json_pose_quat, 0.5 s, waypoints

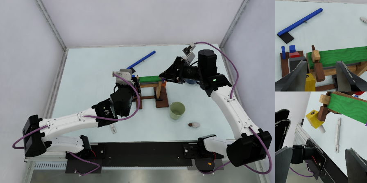R 278 -101 295, 47 82 -34, 29 -50 -82, 58. L 262 41 296, 98 -19 -7, -17 -97 19, 32. Camera -185 7 961, 50 2 -87, 0 -100 -3
{"right": {"position": [0.278, -0.101, 0.295], "rotation": [0.498, -0.819, -0.001, -0.285], "gripper": 0.058}, "left": {"position": [0.262, 0.041, 0.296], "rotation": [0.129, 0.732, 0.000, 0.669], "gripper": 0.032}}

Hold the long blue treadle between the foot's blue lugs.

{"right": {"position": [0.278, -0.101, 0.296], "gripper": 0.060}, "left": {"position": [0.362, 0.021, 0.294], "rotation": [0.104, 0.767, -0.152, 0.615], "gripper": 0.049}}
